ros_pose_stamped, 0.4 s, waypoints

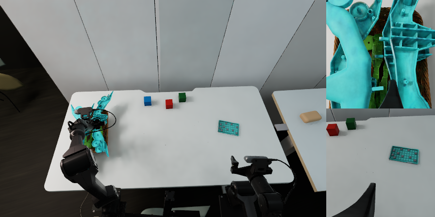R 107 -318 273, 84 -4 -53, -7 -100 -4, 100. L 386 429 179, 52 5 -85, 9 -100 -1, 52. Camera -147 49 1095, 56 -2 -83, -6 -100 -2
right_pose: {position: {x: 0.1074, y: -0.3176, z: 0.2733}, orientation: {x: -0.875, y: 0.038, z: -0.483, w: 0.001}}
right_gripper: {position: 0.0998}
left_pose: {position: {x: 0.3856, y: 0.4292, z: 0.1790}, orientation: {x: -0.962, y: -0.041, z: -0.269, w: 0.015}}
left_gripper: {position: 0.0524}

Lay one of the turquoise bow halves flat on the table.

left_pose: {position: {x: 0.3924, y: 0.4362, z: 0.1404}, orientation: {x: -0.963, y: -0.045, z: -0.264, w: 0.018}}
left_gripper: {position: 0.0518}
